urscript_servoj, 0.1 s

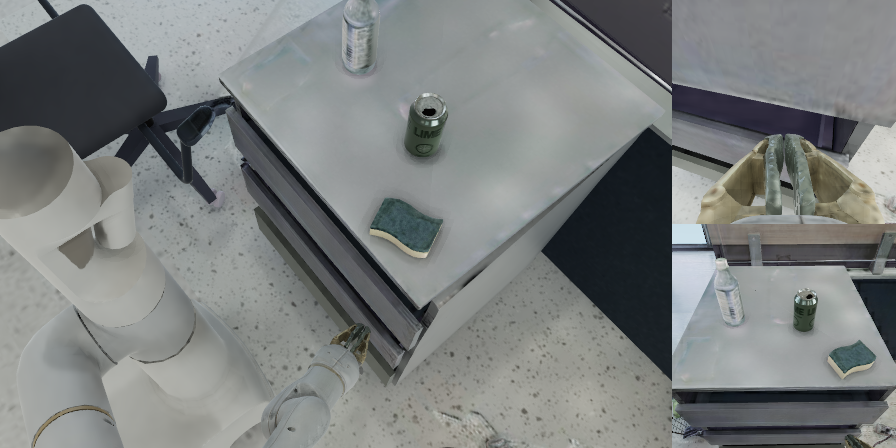R joints -91 55 75 119 67 0 -130, 315 -249 -277, 84 26 -47, 29 -96 -1, 0. Camera 72 -465 947, 26 33 -91, 78 -63 0
servoj([-1.5865, 0.9631, 1.3136, 2.0830, 1.1672, -0.0054, -2.2646])
rq_move(255)

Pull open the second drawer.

servoj([-1.6720, 1.0877, 1.4825, 2.1626, 1.1447, -0.2568, -2.2544])
